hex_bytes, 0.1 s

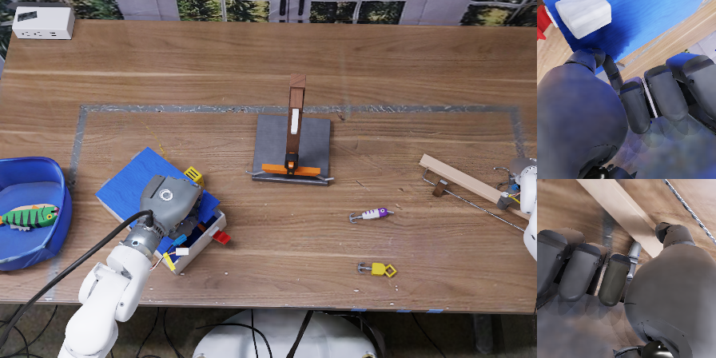R 523 1173 465, 15 93 -33, -62 -18 -77, 23, tips -71 -145 225, -70 -178 227, -35 -148 128, -15 -150 123, 1 -156 118. L -140 1067 406, 7 96 26, 3 -27 96, 0, tips -50 166 213, -50 171 214, -27 155 120, -5 155 118, 13 161 109. Camera 1195, 0 92 40, 100 0 0

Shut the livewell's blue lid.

800800800800800800FFF8008008008008008008008008008008008008008008007F47D8875800800800FFF800800800800800800800800800800800800800800800
